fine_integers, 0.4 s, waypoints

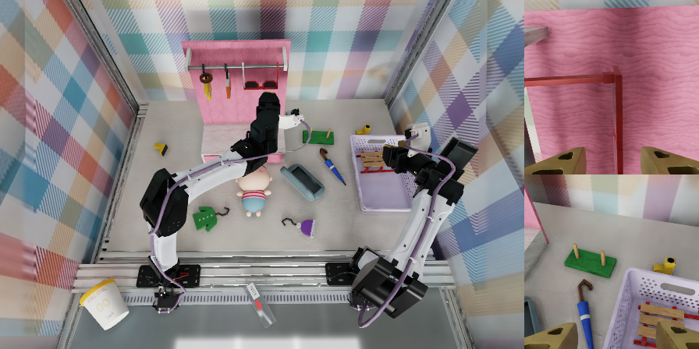R 294 -376 310, 87 23 -43, 25 -97 0, 39. L 459 -24 338, 100 -5 -1, -1 2 -100, 27. Camera -161 1 954, 50 0 -87, -1 -100 -1
29366,-37564,31017,-25262,-3277,-15950,3862,45922,-2351,33761,-11793,12654,-12274,2730

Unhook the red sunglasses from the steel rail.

29371,-37563,30995,-25268,-3262,-15942,3934,51747,-2188,33697,-12058,11864,-12101,2631
